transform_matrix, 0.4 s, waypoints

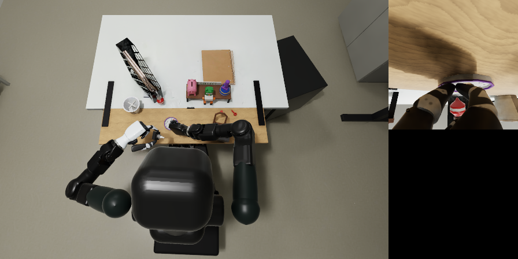R 434 80 8, 62 37 -69, -51 86 1, 0, tips 4 65 208, 12 83 200, -3 55 138, -25 64 135, -47 75 136. L 298 142 230, -4 -96 -27, 89 -16 42, 37, tips 7 46 189, 16 136 185, 25 88 133, 47 96 126, 69 107 120. Camera 31 -35 1120, 32 0 -95, 4 -100 1
right matrix: -0.598 -0.509 0.619 0.434 -0.345 0.861 0.374 0.080 -0.723 0.010 -0.690 0.008; gripper: 0.000; thumb: 0.004 0.065 0.208; index: 0.012 0.083 0.200; middle: -0.003 0.055 0.138; ring: -0.025 0.064 0.135; little: -0.047 0.075 0.136
left matrix: 0.447 0.893 -0.042 0.298 0.221 -0.156 -0.963 0.142 -0.867 0.421 -0.268 0.230; gripper: 0.037; thumb: 0.007 0.046 0.189; index: 0.016 0.136 0.185; middle: 0.025 0.088 0.133; ring: 0.047 0.096 0.126; little: 0.069 0.107 0.120

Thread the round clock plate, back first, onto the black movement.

right matrix: -0.651 -0.445 0.616 0.437 -0.304 0.895 0.326 0.083 -0.696 0.025 -0.718 0.032; gripper: 0.042; thumb: 0.007 0.047 0.211; index: 0.014 0.091 0.203
left matrix: 0.446 0.894 -0.043 0.298 0.220 -0.157 -0.963 0.142 -0.867 0.420 -0.267 0.230; gripper: 0.000; thumb: 0.007 0.046 0.188
